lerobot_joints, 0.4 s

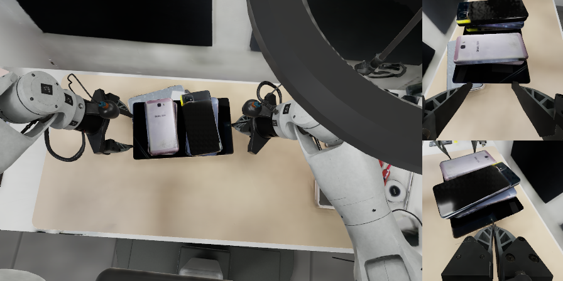R joints -74 -60 63 -100 -15 37 70, 398 -41 72, 14 59 -79, 97 -24 0, 0. L joints 80 -26 -62 -103 -11 25 -61, 355 214 77, 11 -50 -86, -98 -21 -1, 82. Camera 127 -13 836, 28 3 -96, 12 -99 0
{"right_j1.pos": -74.3, "right_j2.pos": -59.6, "right_j3.pos": 62.8, "right_j4.pos": -99.9, "right_j5.pos": -15.4, "right_j6.pos": 37.4, "right_j7.pos": 69.6, "right_grip.pos": 0, "left_j1.pos": 80.2, "left_j2.pos": -26.4, "left_j3.pos": -62.1, "left_j4.pos": -103.1, "left_j5.pos": -10.9, "left_j6.pos": 24.8, "left_j7.pos": -61.4, "left_grip.pos": 100}

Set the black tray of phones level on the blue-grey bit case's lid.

{"right_j1.pos": -68.0, "right_j2.pos": -62.1, "right_j3.pos": 57.8, "right_j4.pos": -94.8, "right_j5.pos": -12.3, "right_j6.pos": 34.9, "right_j7.pos": 70.6, "right_grip.pos": 3, "left_j1.pos": 81.0, "left_j2.pos": -26.8, "left_j3.pos": -63.9, "left_j4.pos": -102.6, "left_j5.pos": -13.6, "left_j6.pos": 23.9, "left_j7.pos": -60.7, "left_grip.pos": 100}
